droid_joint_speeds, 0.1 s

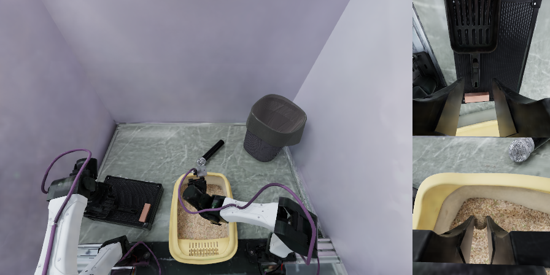R joints 65 95 53 2 39 39, 258 32 101, 82 27 -50, 22 -96 -16, 22. L joints 16 61 63 -77 -19 -64, 173 380 186, 16 38 -91, 98 -17 10, 45. Camera -50 -2 858, 63 -4 -78, -3 -100 3

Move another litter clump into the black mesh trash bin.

[-0.13, -0.26, 0.47, -0.72, 0.01, -0.04, 1.00, 0.00, 0.00, 0.00, 0.00, 0.00, 0.00, 0.48]
